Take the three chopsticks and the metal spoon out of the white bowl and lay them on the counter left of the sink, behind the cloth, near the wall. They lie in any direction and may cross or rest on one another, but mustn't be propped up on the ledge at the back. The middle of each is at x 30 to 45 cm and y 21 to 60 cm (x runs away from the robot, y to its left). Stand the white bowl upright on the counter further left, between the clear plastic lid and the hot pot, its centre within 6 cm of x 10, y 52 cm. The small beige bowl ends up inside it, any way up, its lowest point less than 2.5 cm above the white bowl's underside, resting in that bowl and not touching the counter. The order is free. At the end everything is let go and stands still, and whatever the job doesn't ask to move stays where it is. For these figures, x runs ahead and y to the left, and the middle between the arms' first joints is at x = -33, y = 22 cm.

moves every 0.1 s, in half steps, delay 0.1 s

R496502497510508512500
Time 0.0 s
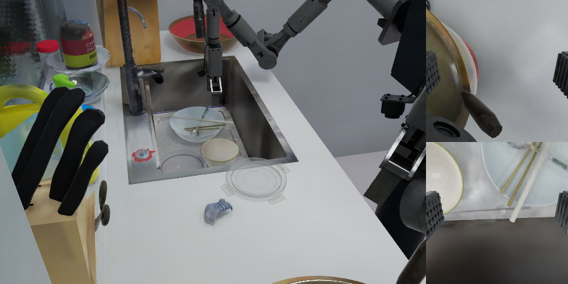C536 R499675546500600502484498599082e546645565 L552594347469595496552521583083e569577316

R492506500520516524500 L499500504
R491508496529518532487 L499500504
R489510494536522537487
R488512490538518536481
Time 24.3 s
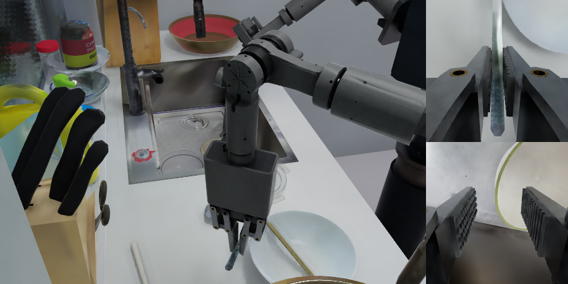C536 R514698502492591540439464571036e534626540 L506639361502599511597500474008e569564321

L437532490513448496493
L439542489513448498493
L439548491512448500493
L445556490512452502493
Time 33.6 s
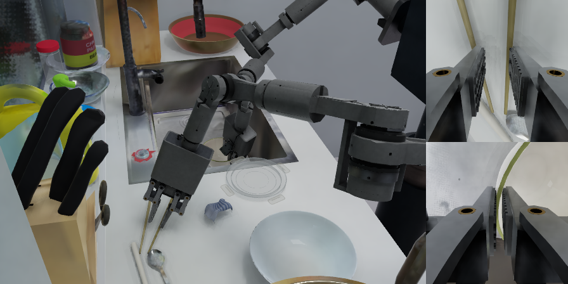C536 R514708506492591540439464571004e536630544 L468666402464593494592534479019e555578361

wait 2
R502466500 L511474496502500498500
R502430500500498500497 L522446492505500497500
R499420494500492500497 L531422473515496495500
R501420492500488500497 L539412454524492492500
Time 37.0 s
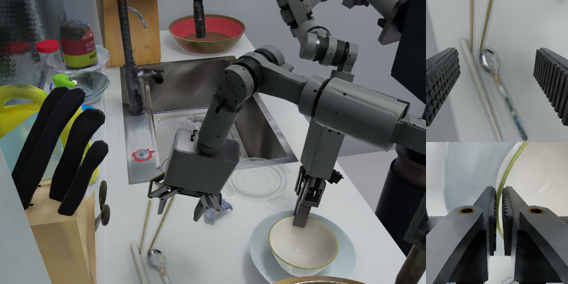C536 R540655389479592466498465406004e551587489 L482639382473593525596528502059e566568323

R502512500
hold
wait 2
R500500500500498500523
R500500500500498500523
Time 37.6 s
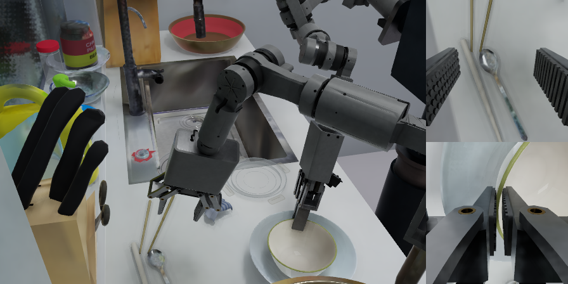C536 R540656389478591465498464407006e551588490 L482639382473593525596528502059e566568323

R500500500500500500520
R500500500500500500505
hold
hold
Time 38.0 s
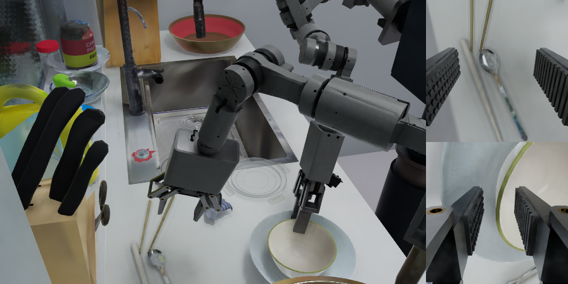C536 R541656389479591465498464407025e550587490 L482639382473593525596528502059e566568323

hold
R508474512
R513450527
R515442541
R519442550
R517456548500500502518
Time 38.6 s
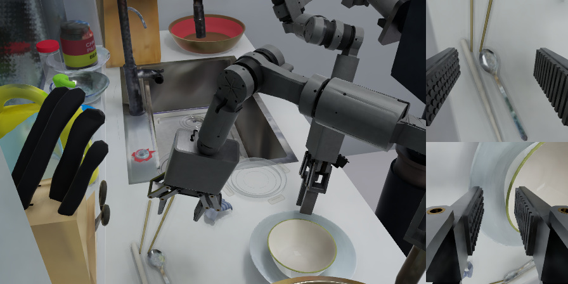C536 R545645397479592466498464407025e546584494 L482639382473593525596528502059e566568323

R514470545500500502518e469476533
R509480536500498500530e474478528
R503484529500500502520
R501494514500500500513
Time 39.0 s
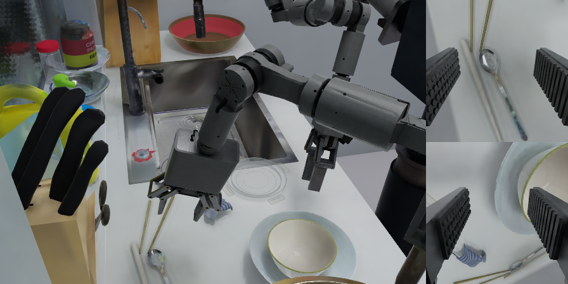C536 R547640405478591465498464407057e541581499 L482639382473593525596528502059e566568323

hold
hold
hold
hold
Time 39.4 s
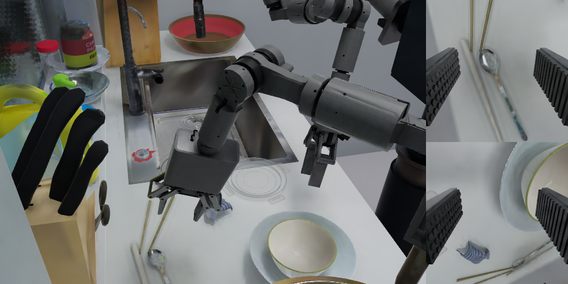C536 R548640406479591465499464407059e540581500 L482639382473593525596528502059e566568323

hold
hold
hold
hold
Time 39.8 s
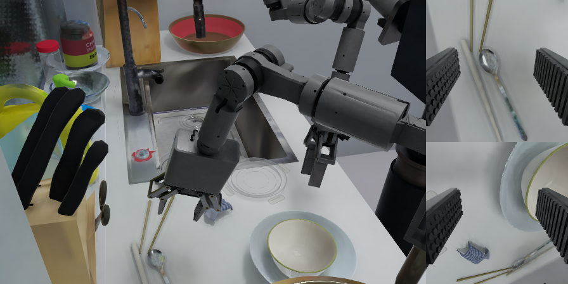C536 R548640405479591465499464407059e540581500 L482639382473593525596528502059e566568323

hold
hold
hold
hold
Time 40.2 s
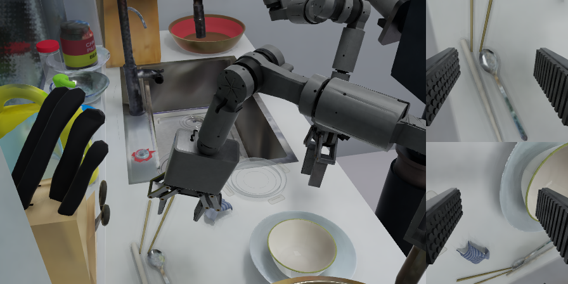C536 R548640405479591465499464407059e540581500 L482639382473593525596528502059e566568323

hold
hold
hold
hold
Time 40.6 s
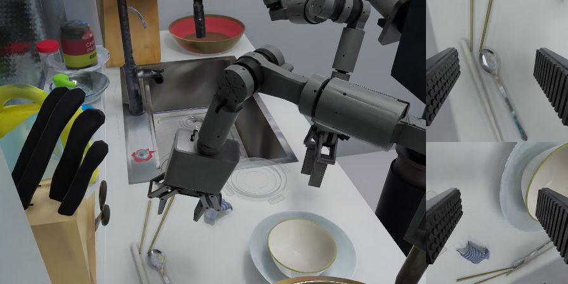C536 R548640405479591465499464407059e540581500 L482639382473593525596528502059e566568323

done
